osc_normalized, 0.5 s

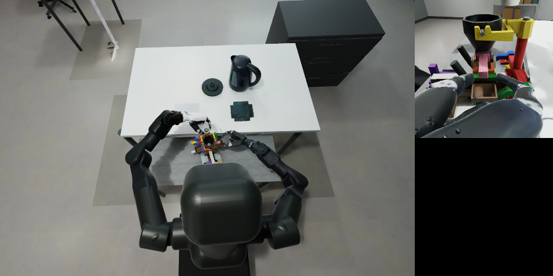R 466 -61 69, -21 94 -25, 98 22 -1, 30, tips -1 99 167, -3 151 182, -10 98 117, -31 99 119, -48 100 120. L 487 34 166, -50 -35 -79, 58 -81 -1, 35, tips -7 108 159, -6 168 168, 8 110 110, 33 113 109, 41 114 111. Camera 40 24 1092, 40 1 -92, -2 -100 -2

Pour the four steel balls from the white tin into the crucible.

[0.000, 0.000, 0.000, 0.000, 0.000, 0.000, 0.20, 0.000, 0.000, 0.000, 0.000, 0.000, 0.000, 0.000, 0.000, 0.000, 0.000, 0.000, 0.000, 0.000, 0.000, 0.000, -0.015, -0.022, -0.013, 0.089, -0.441, -0.005, 1.00, 0.000, 0.000, 0.000, 0.000, 0.000, 0.000, 0.000, 0.000, 0.000, 0.000, 0.000, 0.000, 0.000, 0.000, 0.000]
